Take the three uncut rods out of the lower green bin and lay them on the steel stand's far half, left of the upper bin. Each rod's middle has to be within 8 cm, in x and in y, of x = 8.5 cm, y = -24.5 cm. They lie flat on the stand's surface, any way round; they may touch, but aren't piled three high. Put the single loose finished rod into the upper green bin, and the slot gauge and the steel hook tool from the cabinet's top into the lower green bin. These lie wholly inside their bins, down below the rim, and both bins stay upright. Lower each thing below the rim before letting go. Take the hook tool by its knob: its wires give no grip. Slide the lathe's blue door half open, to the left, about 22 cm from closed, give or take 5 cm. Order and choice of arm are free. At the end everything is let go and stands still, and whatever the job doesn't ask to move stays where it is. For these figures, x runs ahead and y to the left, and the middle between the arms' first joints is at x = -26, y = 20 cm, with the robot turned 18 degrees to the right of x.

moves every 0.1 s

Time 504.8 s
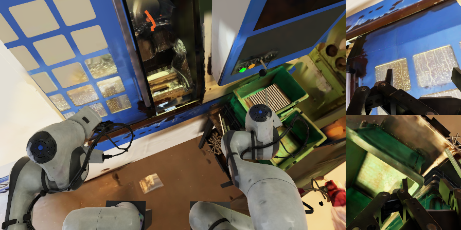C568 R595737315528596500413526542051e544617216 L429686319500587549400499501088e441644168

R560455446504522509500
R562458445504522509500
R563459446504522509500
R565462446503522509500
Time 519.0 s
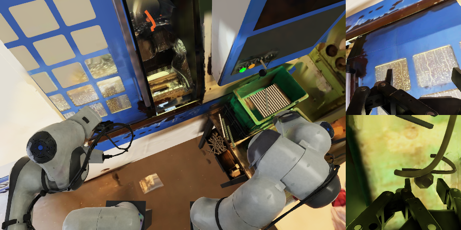C568 R641778322491599509457488589043e576632270 L429686319500587549400499501088e441644168

R499500498
hold
hold
hold
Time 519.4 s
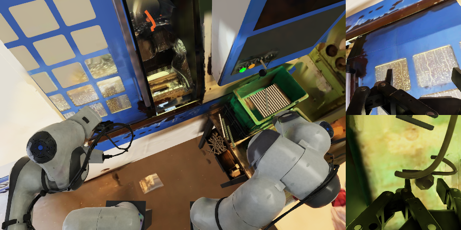C568 R641778321491599508457489589043e576632270 L429686319500587549400499501088e441644168

hold
hold
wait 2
R500490501
R500481502
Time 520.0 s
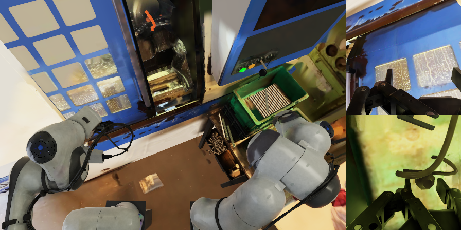C568 R641777321491599507457490590043e575632269 L429686319500587549400499501088e441644168

R498462505
R496446508
R494432511500500500500
R493423512
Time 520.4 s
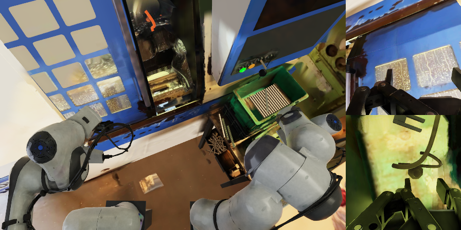C568 R640763323491599505457491590043e570626262 L429686319500587549400499501088e441644168

R494419510
R496418509500500499500
R500425504
R503432502501500500500
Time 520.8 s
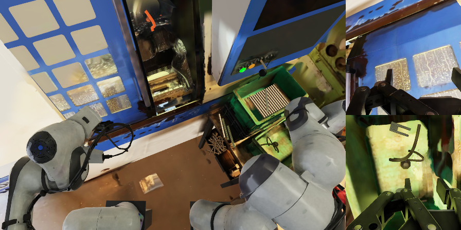C568 R638741324492600505457492590043e564620250 L429686319500587549400499501088e441644168

R506445498
R508455496503500500500
R510467495
R509475496
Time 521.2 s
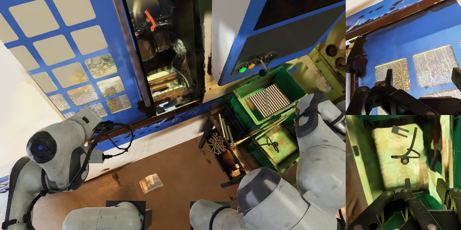C568 R639725321491599507457490590043e561618242 L429686319500587549400499501088e441644168

R508485499
R507491502
R506496504
R506497504
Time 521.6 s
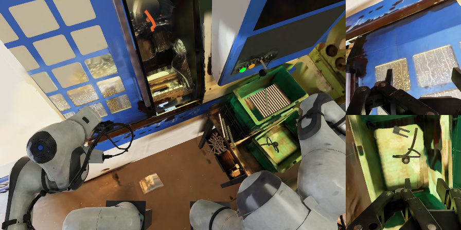C568 R639723320491599508458489590043e561617240 L429686319500587549400499501088e441644168

R506497504
R506497504
R505499503
R503501502
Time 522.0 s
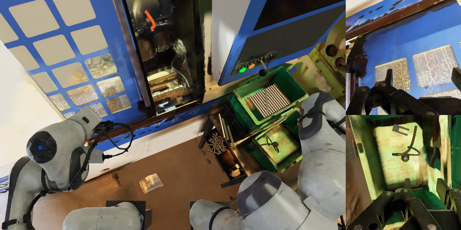C568 R640721321491599508458489590043e561617240 L429686319500587549400499501088e441644168

R502502502
R501503502
R501503502
R501502501
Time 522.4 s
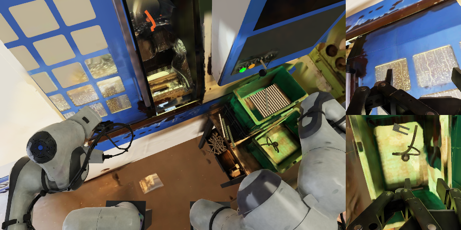C568 R641722321491599507457490590043e561618241 L429686319500587549400499501088e441644168

hold
hold
hold
hold
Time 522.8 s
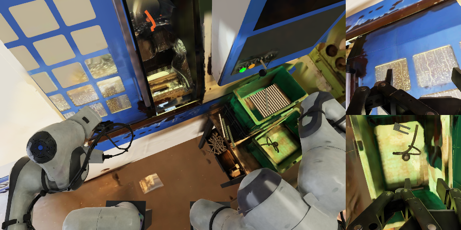C568 R641722321492599507457490590043e561618241 L429686319500587549400499501088e441644168

hold
hold
hold
hold
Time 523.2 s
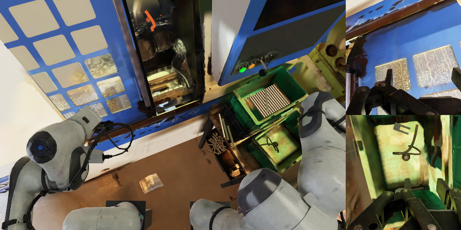C568 R641722321492599507457490590043e561618241 L429686319500587549400499501088e441644168

hold
hold
hold
hold
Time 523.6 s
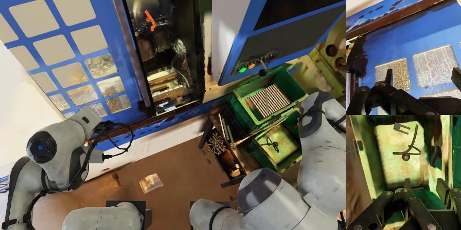C568 R641722321492599507457490590043e561618241 L429686319500587549400499501088e441644168

hold
hold
hold
hold
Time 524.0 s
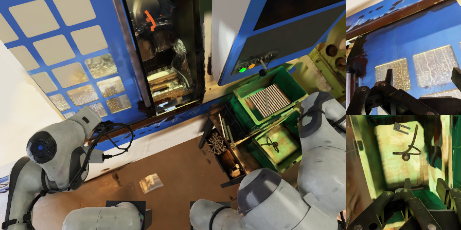C568 R641722321492599507457490590043e561618241 L429686319500587549400499501088e441644168

done
